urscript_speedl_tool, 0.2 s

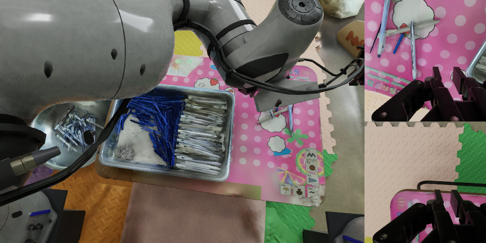R 473 598 355, 1 100 2, -10 2 -99, 20. L 190 605 323, 7 99 11, -98 9 -20, 26. Camera 984, -4 93 36, 100 5 0

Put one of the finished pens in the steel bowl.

speedl(in_tool([-0.002, 0.003, 0.001, 0.00, 0.00, 0.00]), a=5) # right
rq_move(196) # right
speedl(in_tool([0.035, -0.081, 0.082, 0.02, -0.01, -0.01]), a=5) # left
rq_move(180) # left
